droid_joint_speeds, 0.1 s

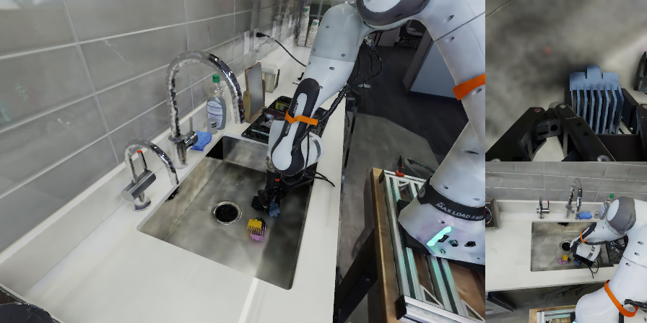R joints -23 46 12 -135 10 175 7, 424 -43 24, -6 18 -98, 54 83 12, 50. Camera 337 568 688, 26 -75 -60, -93 -37 5

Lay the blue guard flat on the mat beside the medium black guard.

[-0.03, -0.40, 0.02, -0.22, 0.02, -0.16, 0.02, 0.89]
